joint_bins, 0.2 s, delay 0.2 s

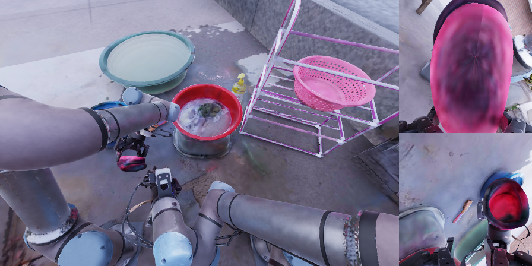R joints 152 -83 139 -192 -121 73, 244 133 333, 76 30 -58, 13 80 58, 46. L joints 67 -62 102 -62 -92 -53, 315 311 246, -86 35 -37, -5 66 75, 79. Camera 76 -8 907, 51 -2 -86, -2 -100 1

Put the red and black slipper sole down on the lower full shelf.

128 128 127 128 129 127 133 128 128 128 128 128 128 114
